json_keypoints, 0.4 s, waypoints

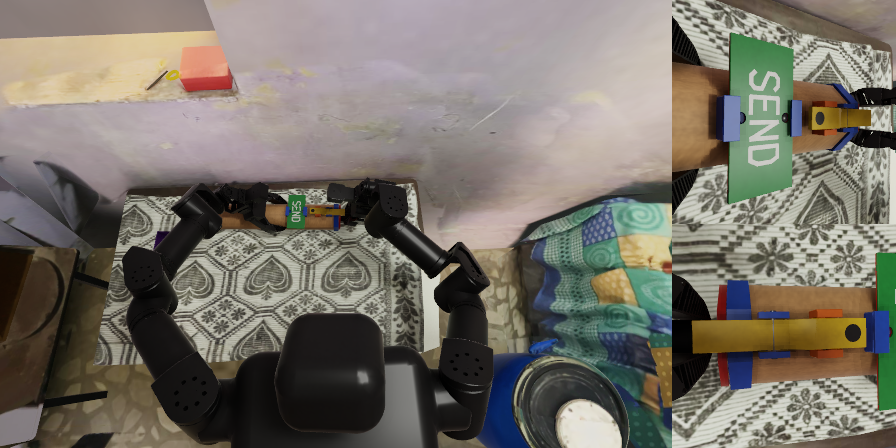R 512 -66 43, 3 32 -95, 100 -8 1, 26. L 523 143 37, -4 -70 -71, -100 5 0, 78. Camera 72 -13 1153, 35 -1 -94, -4 -100 -1
{"right": {"points": [508.4, -104.8, 156.0, 489.3, -64.2, 42.4, 535.1, -67.7, 42.7]}, "left": {"points": [527.6, 227.5, 122.0, 474.5, 145.5, 36.8, 572.2, 140.3, 37.1]}}

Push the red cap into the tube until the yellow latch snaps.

{"right": {"points": [506.9, -115.6, 156.2, 496.4, -75.7, 42.7, 525.0, -77.9, 42.8]}, "left": {"points": [526.8, 223.2, 121.6, 480.6, 141.0, 36.9, 562.1, 135.8, 36.9]}}
